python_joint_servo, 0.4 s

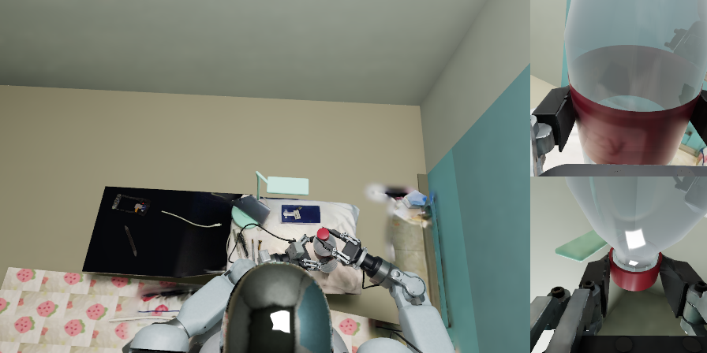R joints -81 48 27 97 -136 -25 55, 368 -142 298, 48 87 11, -88 48 0, 36. L joints 58 -70 15 -88 -24 -10 27, 360 -182 197, 38 -93 -3, -91 -38 19, 73. Camera 31 14 1390, 43 3 -90, 6 -100 0
right.servo_j([-1.422, 0.843, 0.463, 1.699, -2.379, -0.433, 0.967])
right.gripper.move(0.036)
left.servo_j([1.012, -1.230, 0.262, -1.535, -0.423, -0.172, 0.470])
left.gripper.move(0.073)

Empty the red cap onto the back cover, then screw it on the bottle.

right.servo_j([-1.418, 0.853, 0.466, 1.688, -2.380, -0.439, 0.980])
right.gripper.move(0.000)
left.servo_j([1.013, -1.232, 0.262, -1.534, -0.423, -0.176, 0.471])
left.gripper.move(0.032)
